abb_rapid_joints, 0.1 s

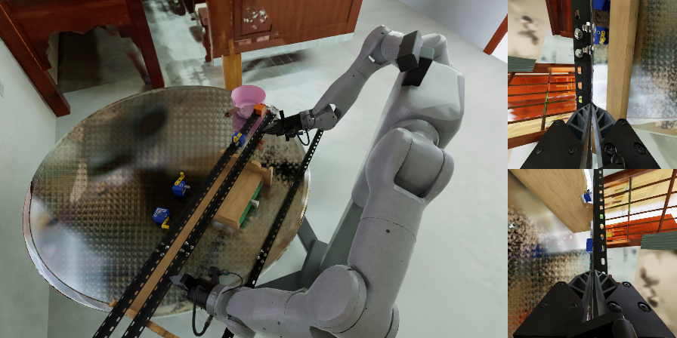R joints -36 -29 -23 -100 -8 15 -39, 443 -150 116, 85 47 -24, 27 0 96, 2. L joints 74 -11 -20 -76 4 -3 39, 440 508 113, 96 0 -28, -28 0 -96, 2. Camera 120 640 940, 26 -56 -78, -91 -42 0
T_ROB_R: MoveAbsJ [-36.2,-28.6,-22.8,-99.8,-7.6,14.8,-39.1], vmax, fine, tool0;
T_ROB_R: g_MoveTo 2.4;
T_ROB_L: MoveAbsJ [74.3,-10.9,-19.8,-76.5,3.5,-3.3,38.7], vmax, fine, tool0;
T_ROB_L: g_MoveTo 2.0;

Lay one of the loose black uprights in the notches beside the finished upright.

T_ROB_R: MoveAbsJ [-37.1,-30.0,-22.8,-97.7,-7.4,14.4,-40.1], vmax, fine, tool0;
T_ROB_R: g_MoveTo 0.0;
T_ROB_L: MoveAbsJ [73.8,-13.3,-20.0,-73.7,4.4,-3.9,38.4], vmax, fine, tool0;
T_ROB_L: g_MoveTo 0.0;
